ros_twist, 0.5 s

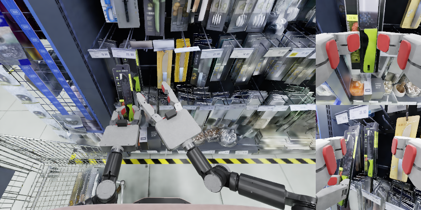R 550 42 989, 85 50 18, 51 -86 1, 106. L 572 168 839, 97 0 -25, 0 -100 0, 21. Base. Camera 80 2 1458, 64 2 -77, 1 -100 -2

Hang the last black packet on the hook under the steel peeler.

right_twist: {linear: {x: 0.000, y: 0.000, z: 0.000}, angular: {x: 0.00, y: 0.00, z: 0.00}}
right_gripper: {position: 0.106}
left_twist: {linear: {x: 0.079, y: -0.032, z: 0.008}, angular: {x: 0.03, y: -0.09, z: -0.03}}
left_gripper: {position: 0.021}
cmd_vel: {linear: {x: 0.000, y: 0.000}, angular: {z: -0.004}}
